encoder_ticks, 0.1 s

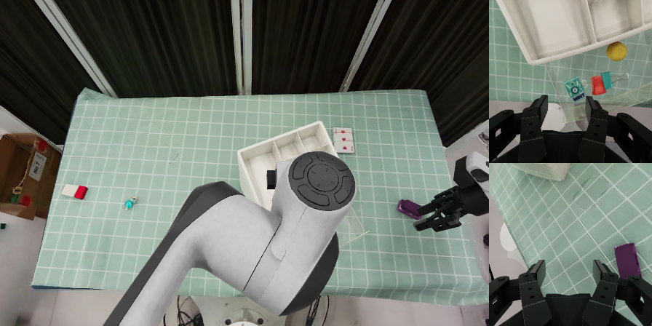R joints 72 -54 -103 -126 -31 108 -102, 390 -428 118, -19 52 -83, 71 -51 -48, 58. L joints 11 -24 -55 -139 -23 123 -77, 311 -80 253, 0 -1 -100, 6 -100 1, 46. Camera 202 -8 875, 39 3 -92, 5 -100 -2
2867,1428,872,609,1699,3281,891,58,2171,1780,1419,463,1781,3452,1169,46

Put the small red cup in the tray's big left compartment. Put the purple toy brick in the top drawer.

2841,1447,895,571,1633,3343,871,58,2231,1828,1325,508,1810,3466,1009,46
